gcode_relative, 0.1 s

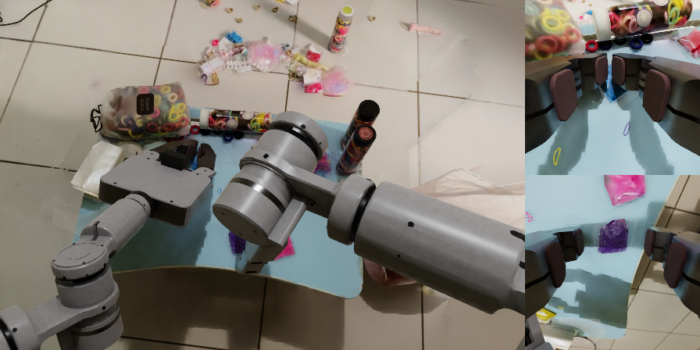R 483 -51 25, -1 11 -99, -100 -1 1, 96. L 685 42 21, 67 -26 -70, -36 -93 0, 20. Base. Camera 277 -34 884, 37 -6 -93, -4 -100 5

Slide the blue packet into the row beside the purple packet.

T1 G91 G1 X4.2 Y-2.3 Z10.2 A-0.7 B-0.8 C1.7 S101.0
T2 G91 G1 X-3.7 Y6.7 Z0.0 A-0.1 B-0.1 C0.4 S19.4
